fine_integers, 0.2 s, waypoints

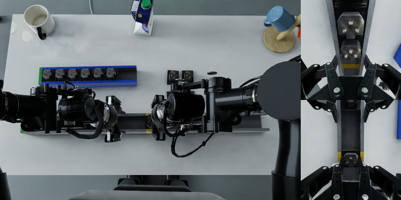R 273 -17 77, 0 26 -97, 100 -1 0, 32. L 273 83 55, 0 -31 -95, 100 -1 0, 62. Camera 149 -1 904, 23 -1 -97, -1 -100 1
27265,-1718,7667,-20884,-20720,-2739,3246,27285,8264,5507,20590,20492,-3269,6248

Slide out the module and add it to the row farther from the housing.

27185,-5759,7676,-20960,-20655,-2932,2592,27333,8286,5590,20586,20451,-3251,5536
